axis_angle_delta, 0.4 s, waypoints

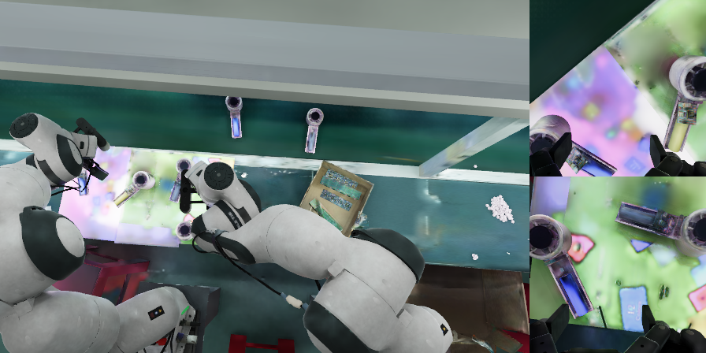R 352 196 87, -1 21 -98, 100 9 1, 82. L 433 583 100, 0 -2 -100, -63 -78 1, 86. Camera 170 4 1181, 25 2 -97, 8 -100 0

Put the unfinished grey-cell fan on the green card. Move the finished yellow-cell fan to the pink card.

right position: 8.8 -10.7 0.6; rotation: 0.00 0.02 -1.00 31.9
left position: -5.7 -10.7 0.5; rotation: 0.11 0.00 -0.99 7.2; gripper: 8.8
